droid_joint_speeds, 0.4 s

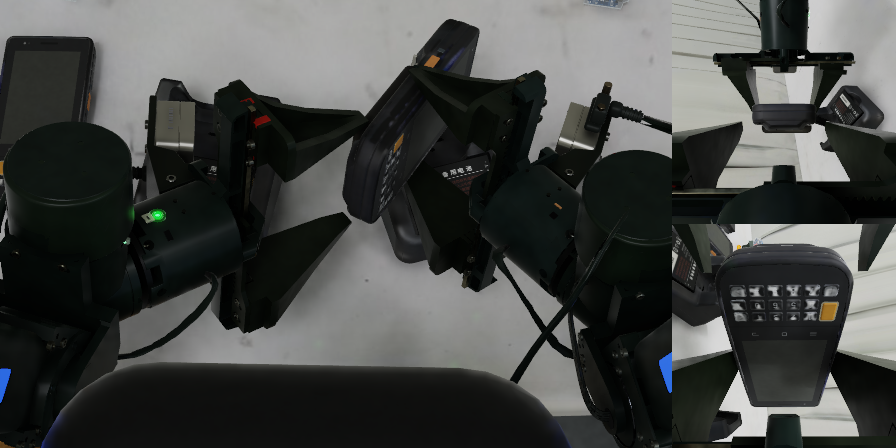R joints 16 123 47 69 -25 101, 462 -36 166, 75 65 -12, 25 -11 96, 69. L joints -17 110 44 49 37 -87, 408 12 186, 55 -80 -22, -24 11 -97, 84. Camera -9 4 849, 50 1 -87, 2 -100 0

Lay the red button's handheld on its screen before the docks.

[0.00, 0.00, 0.00, 0.00, 0.00, 0.00, 0.65, -0.06, 0.10, 0.10, 0.01, -0.06, -0.02, 0.00]
